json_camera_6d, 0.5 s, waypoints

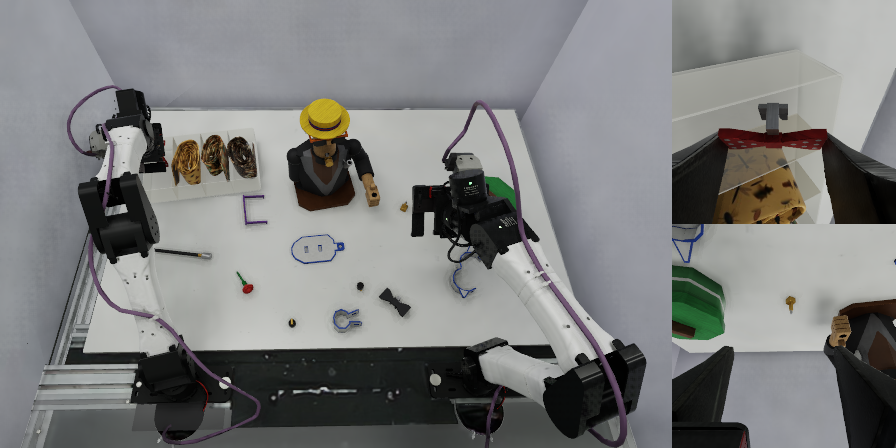R 215 -9 915, -11 -26 96, -99 5 -10, 91. L -463 -184 1132, -36 6 93, -14 -99 1, 69. Camera 962, 3 -50 -87
{"right": {"position": [0.215, -0.009, 0.915], "rotation": [0.018, 0.964, 0.267, -0.994, 0.046, -0.097], "gripper": 0.091}, "left": {"position": [-0.463, -0.184, 1.132], "rotation": [-0.923, 0.128, -0.364, -0.140, -0.990, 0.006], "gripper": 0.069}}

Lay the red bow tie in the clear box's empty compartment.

{"right": {"position": [0.215, -0.009, 0.916], "rotation": [0.022, 0.964, 0.267, -0.995, 0.048, -0.092], "gripper": 0.091}, "left": {"position": [-0.461, -0.177, 1.147], "rotation": [-0.922, 0.122, -0.367, -0.128, -0.992, -0.010], "gripper": 0.029}}
